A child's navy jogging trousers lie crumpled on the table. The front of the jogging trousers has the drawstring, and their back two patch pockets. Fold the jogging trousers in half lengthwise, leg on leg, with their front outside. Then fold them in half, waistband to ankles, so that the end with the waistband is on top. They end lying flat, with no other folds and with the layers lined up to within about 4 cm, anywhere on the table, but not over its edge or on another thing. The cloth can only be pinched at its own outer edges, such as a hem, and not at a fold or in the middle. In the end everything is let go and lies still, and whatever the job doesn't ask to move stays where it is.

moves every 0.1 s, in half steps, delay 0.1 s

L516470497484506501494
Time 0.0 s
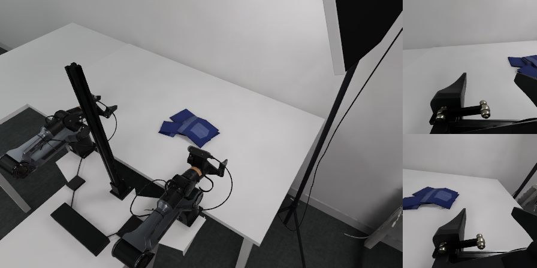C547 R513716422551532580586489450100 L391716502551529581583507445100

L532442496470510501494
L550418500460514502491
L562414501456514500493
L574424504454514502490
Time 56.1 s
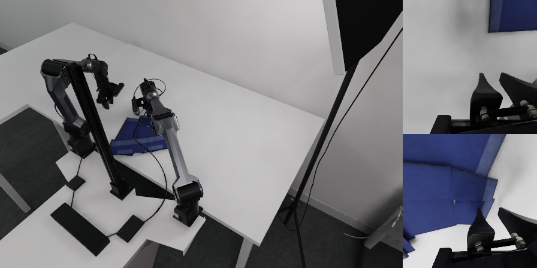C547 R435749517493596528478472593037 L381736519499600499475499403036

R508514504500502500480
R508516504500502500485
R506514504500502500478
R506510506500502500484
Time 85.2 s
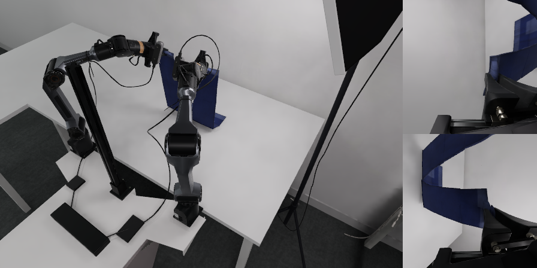C547 R500658486522549585522413544012 L460658515562546564469589466012

R473572447480504507490 L454572454489496517490
R471570445482504507490 L454570452489496515490
R473568443484504505490 L454568452491496514490
R473566443484504505490 L452568452491498514490
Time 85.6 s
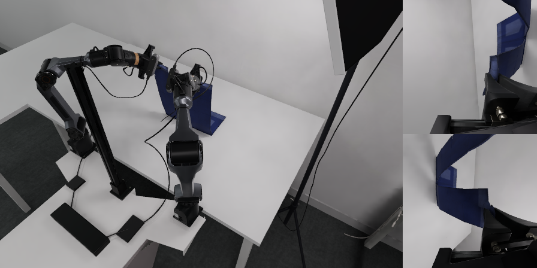C547 R494669478520557580526419552012 L454669506558555560462584460012

R473566443484502505490 L450568452491498514490
R473564443484502505490 L450566454493498512490
R473564441486502503490 L450566454493498512490
R473564441486502503490 L450566454495498512490
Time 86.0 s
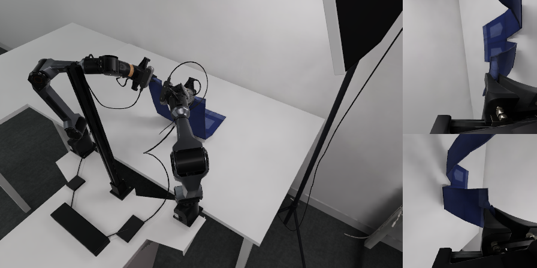C547 R487679469516563576528424558012 L447679497555562556457579455012

R475564443488504501490 L450566454495498512490
R475564445488504501490 L450566454496498510490
R475564445490504500490 L450566456496496510490
R477562445490504500490 L450564456496496510490
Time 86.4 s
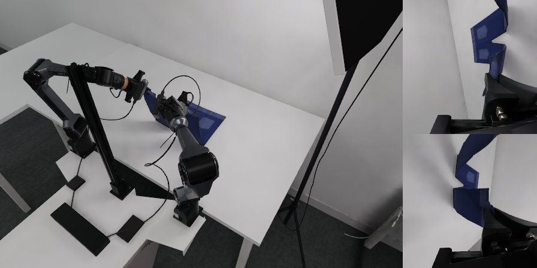C547 R482688460514568572529427562012 L441688489553567552453575452012

R477562445490504500490 L452564458498496510490
R479562445490504500490 L452564458498498510490
R479562447492506498490 L452564460498498508490
R481562449492506498490 L452566462498498508490
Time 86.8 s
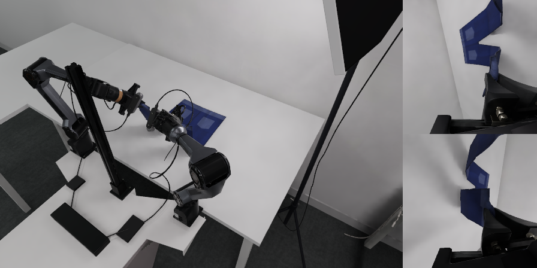C547 R474700450511572568530432567012 L434700478551571548450570449012

R481562449492506498490 L452566464500498508490
R484562451494504498490 L452566466500498508490
R482564451494504498490 L454566466500496508490
R482564453494504498490 L454566466500498508490
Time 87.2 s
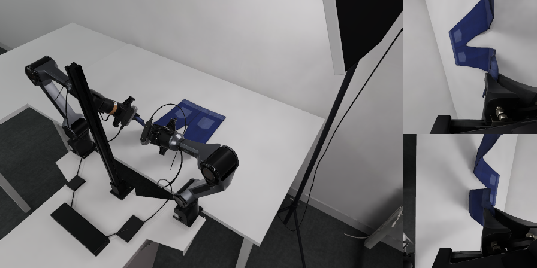C547 R468711441508576565531436571012 L428711470549575545447566447012

R482564455494506498490 L456568466500498510490
R482564455494506496490 L454570464500498510490
R482564455494506494490 L452570462500496510490
R480560453494504494490 L452570460498496510490
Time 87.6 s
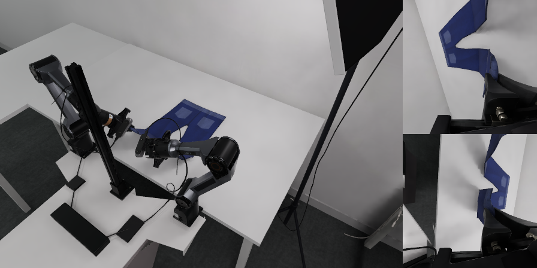C547 R462721432504579562534441573012 L422720462547578542444563446012

R478556453496504494490 L452566456498496510490
R476554451496504494490 L450564454498498508490
R478550453498506496490 L452558456500498508490
R486536469500506496490 L463542474502498506490
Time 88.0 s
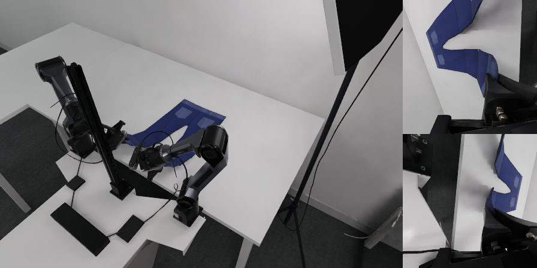C547 R456731423504582557534445576012 L415730453543581540442559444012

R491532474500504496490 L469536481502498504490
R491530478 L473534487
R491530478 L473534489504498504490
R493526482 L476530493504498504490
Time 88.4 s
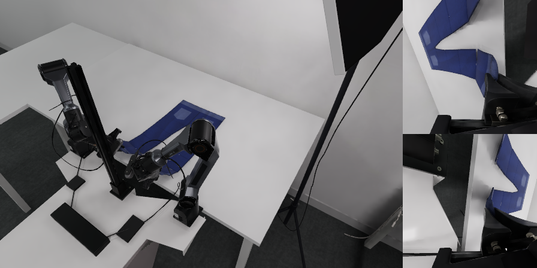C547 R453736418505583556535446577012 L411735448542582539441557443012

R495520488502502494490 L478526497506498504490
R500518492 L482522501506498504490
R500518492 L482520503506500504490
R498518490 L484520501
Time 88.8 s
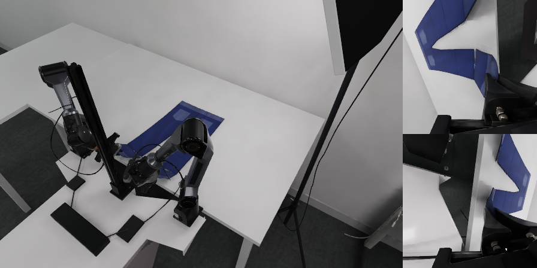C547 R452739416506582557534445576012 L409738445541582539441557442012

R497520486498502498490 L484520501
R495522484 L482522501
R495520486 L484518503
R497518488496504500490 L486516507
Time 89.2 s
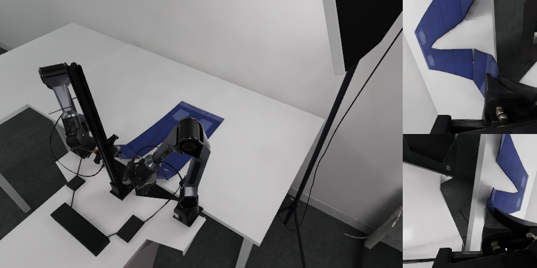C547 R451739416507581559532443576012 L408739444542582540442558443012

R497518488494504502490 L488514509
R497516488494504502490 L490514508
R498516490494504502490 L490512508
R498516490494504500490 L488512509
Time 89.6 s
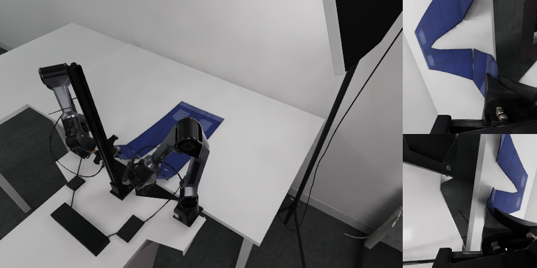C547 R451740416507580559532442575012 L408740444542582540442558443012

R499516488494504500490 L490512506
R498514490494502502490 L492510506
R498514490494502502490 L496506502
R498514490494502502490 L498504498
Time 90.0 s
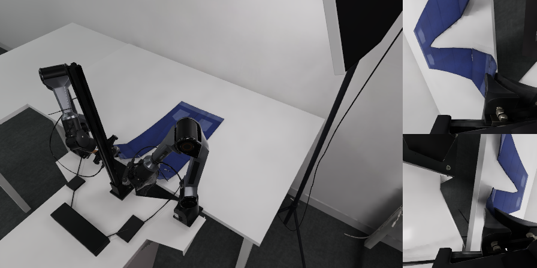C547 R451740416507580559532442575012 L407741445541581542441558444012

R498514490494502502490 L498504498
R498514490494502502490 L498504498
R500514490494502502490 L498502498
R500514490494502502490 L498502496
R498514490494502502490 L500502496
R500514490494502500490 L500502496
R500514490494502500490
R500514490494502500514 L500502498498500500514
R500512490494502502508 L500502498498500500507
R500512492
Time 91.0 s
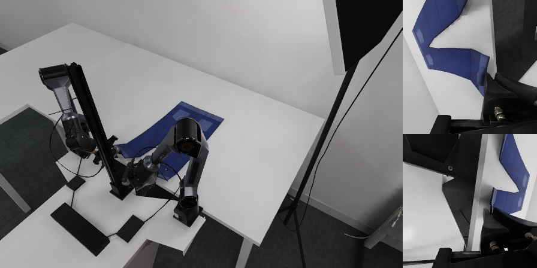C547 R451740415507581558533443575014 L407741445541582541440558444014

R510498508504502494500 L505488512506498498500
R513494513508502492500 L507486514508498496500
R511492511508500494500 L507486512506498496500
R508492510506500496500 L506488508
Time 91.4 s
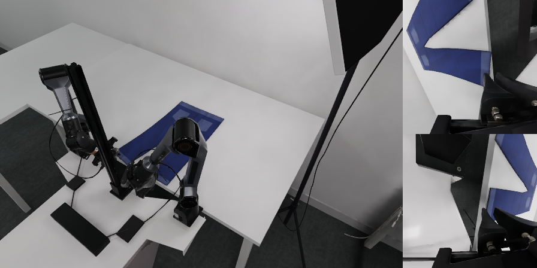C547 R450743413506584554535448578020 L406743444539583539440555443018

R504486504504500498513 L504486500500500498514
R500478500502498500513 L504480496498502498514
R496454490500502502507 L502454494492502498508
R491432482498506504500 L498430494486504499500
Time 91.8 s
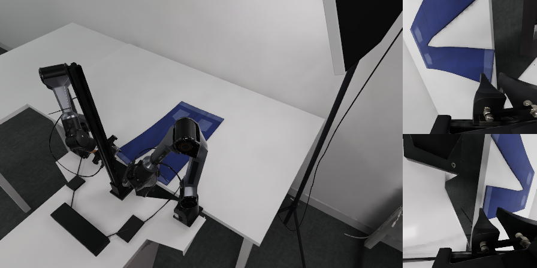C547 R452741413508583556534445576032 L406740445540582540441557443031

R491442486494516508500 L511440521484494499500
R496464494492522510500 L526460549486484497500
R496482500491526512500 L539478564488480495500
R492488510491528514500 L543486568488480493500
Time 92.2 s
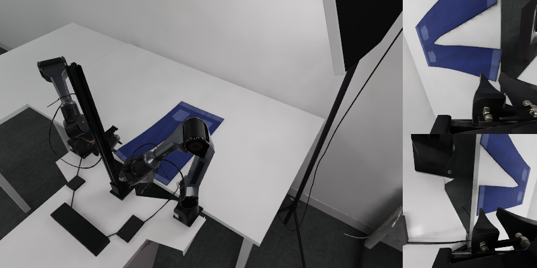C547 R451734412511584554541447574032 L409732449539585536445553435032

R491490516491530516500 L549492568488482493500
R491490518491530516500 L551494566488484491500
R489494513493520514500 L538496544490490492500
R485494515493520514500 L538494544490490491500
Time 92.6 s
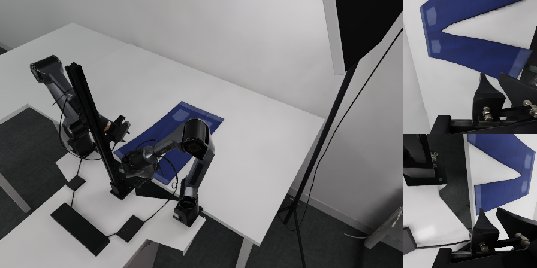C547 R452733415515586549554451568032 L415730460536586537456551426032

R481494519493522516500 L545494552490488491500
R479492525493526518500 L553492561487484489500
R481496517495518514500 L544492542489490489500
R481496521495516514500 L548492540489490489500
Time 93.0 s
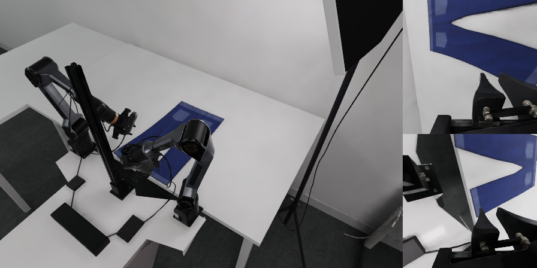C547 R452732418517588544567457560032 L421730472535586537467548419032

R481496527495520516500 L552496547487484489500
R480494533493524518500 L559496559487480487500
R481496523495518514500 L548498540489486489500
R479496527495518514500 L548498542489486487500
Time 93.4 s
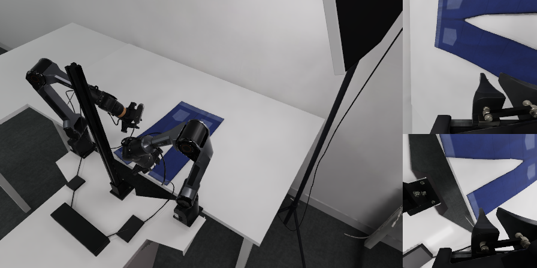C547 R452731423518590539577462552032 L427730481535586537478546414032

R480496535495522516500 L552500549487482485500
R478494543495526518500 L559500559487478483500
R474492549495526518500 L561500563487476483500
R474492551495528518500 L563502565487474481500
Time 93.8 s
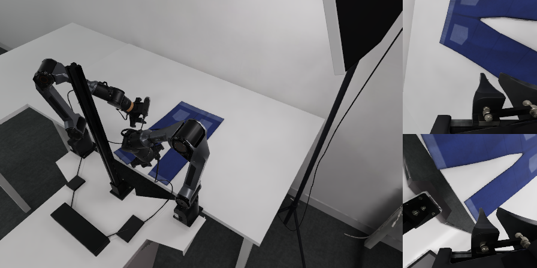C547 R451731428519592534585467541032 L433731490535586537491542410032

R474492551497526518500 L559502561487476481500
R473494553497528520505 L559502561487476481500
R471494559497530520505 L561504565487472479500
R471494554499526520500 L557502557491476480500
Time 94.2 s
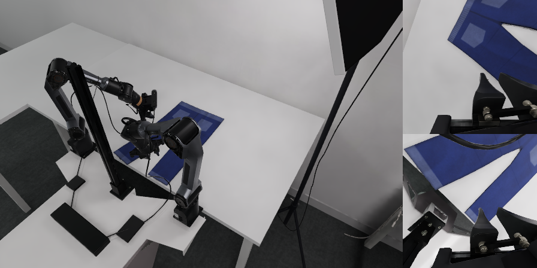C547 R450730436519594528593474526035 L441732501535586537508537407032

R469494558499528520500 L557504559491472478505
R467496564499532522500 L559506565491470476505
R469494556501526520500 L551502556491474478500
R465496560501530520500 L553502557493472478500
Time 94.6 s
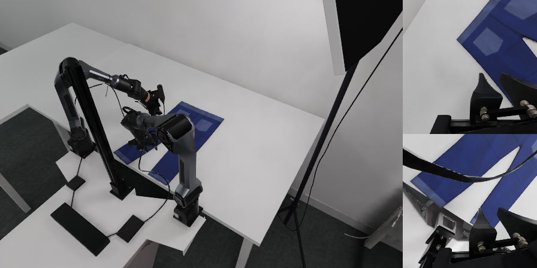C547 R447731444516596523598481510036 L448735510535585539527530409037

R459498568501536522500 L555504563493468476500
R467498554501528518500 L544502548495476480500
R463500554501530518500 L544502548495474478500
R453504558501536520500 L547504554495470476500
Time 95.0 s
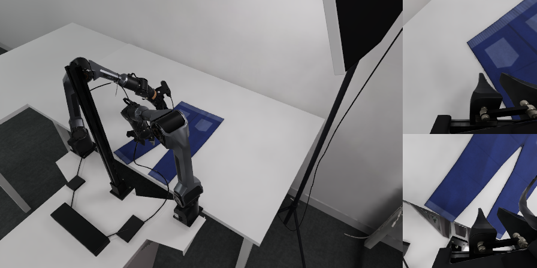C547 R442731453512597520599489493036 L454737519535584541544524414037

R441510567501542524500 L553504559495464472500
R439514567501546524500 L551504560495462470500
R439516559501544524500 L544502550495464470500
R442514551503540522500 L538500540497468474500
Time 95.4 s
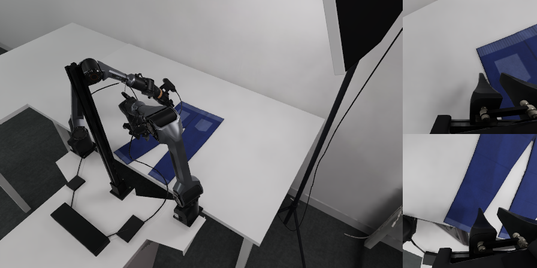C547 R434735463507598517596499471036 L460740528534582546564516425037

R448510543503532518500 L532498530497474478500
R454508536503526516500 L525496521497480482500
R459504530503520514500 L519494515499484484500
R465502524503516512500 L515494511499488488500
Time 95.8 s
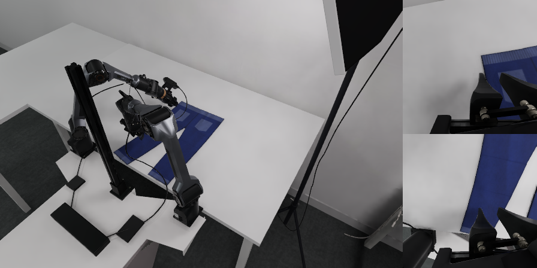C547 R427738469503599516589505455036 L464741532535579551576508436037

R469500520505514512500 L512494509500490490500
R473498519504512510500 L512494507500492492500
R475498519504510510500 L512494507500492492500
R475496517504510510500 L512494505502494492500
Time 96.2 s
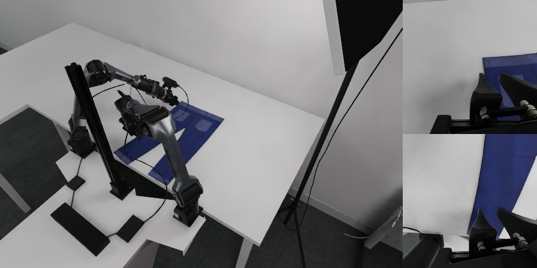C547 R424740471502599516585507448036 L465741534535578552581504441037

R473496517504508510500 L510496506502494492500
R475494515502508510500 L510496504502496494500
R479492513504504508500 L510496500
R482492509504502506500 L510498498
